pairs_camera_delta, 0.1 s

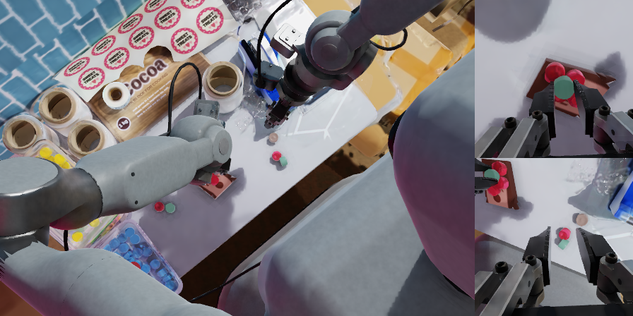R 67 -73 1176, -24 35 91, 53 -74 43, 26. L -59 23 1243, 0 17 99, 99 16 -2, 18. Camera 1280, 0 -17 -99

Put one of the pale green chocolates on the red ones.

R: rotation rx=+0.1 ry=+0.0 rz=-0.1 grip=+1 | L: position x=+0 y=+0 z=+0 rotation rx=+0.0 ry=+0.0 rz=+0.1 grip=+13
